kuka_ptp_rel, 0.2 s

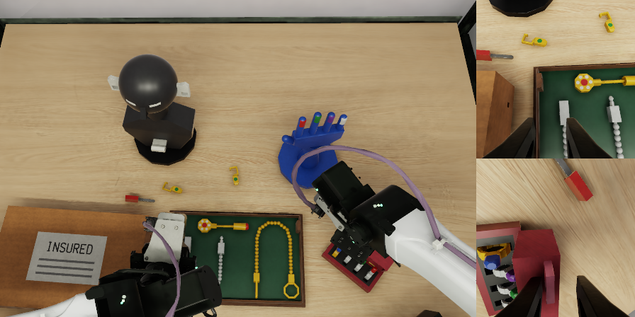R joints 32 76 45 -56 17 -18, 207 -236 78, 21 -23 -95, 73 -61 31, 26. L joints -71 71 38 -37 -38 -60, 176 106 105, 69 -6 -72, -10 -100 0, 25. Camera 6 -1 871, 40 -1 -92, -1 -100 1

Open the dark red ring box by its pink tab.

R: PTP_REL {A1 -5.73, A2 2.49, A3 1.73, A4 -0.13, A5 -5.18, A6 -5.53}
R: GRIP(25.8)
L: PTP_REL {A1 0.05, A2 -0.44, A3 -0.21, A4 0.27, A5 -0.12, A6 0.20}
